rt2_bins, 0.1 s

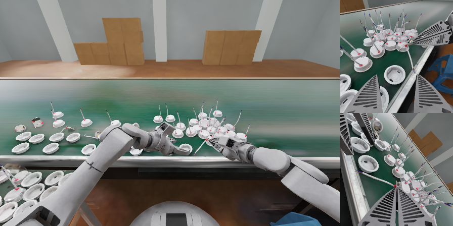R 424 -199 84, 79 36 -49, 61 -46 65, 1. L 396 -30 71, 46 -61 -64, -79 -61 1, 96. Base. Camera -118 24 617, 84 1 -54, 1 -100 0

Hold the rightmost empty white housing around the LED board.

0 127 129 128 127 126 131 255 130 126 127 128 128 128 52 128 128 128
